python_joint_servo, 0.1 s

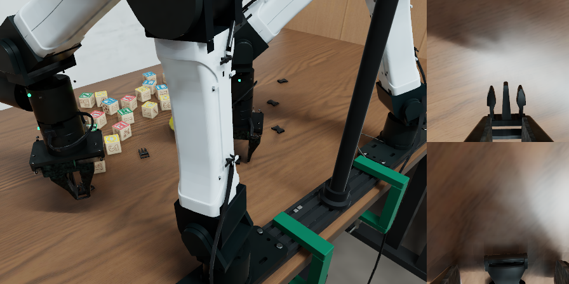R joints 54 113 71 -48 -1 103, 206 28 14, -2 -1 -100, -76 -65 2, 50. L joints 18 94 60 -58 0 43, 252 339 66, -4 -1 -100, -39 -92 3, 18. Camera -212 458 456, 62 -54 -56, -65 -76 0
right.servo_j([0.944, 1.974, 1.245, -0.843, -0.017, 1.791])
right.gripper.move(0.050)
left.servo_j([0.323, 1.641, 1.049, -1.012, -0.003, 0.749])
left.gripper.move(0.018)

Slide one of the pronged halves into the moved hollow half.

right.servo_j([0.944, 1.944, 1.270, -0.887, -0.014, 1.773])
left.servo_j([0.236, 1.542, 0.989, -1.009, -0.007, 0.672])
left.gripper.move(0.000)
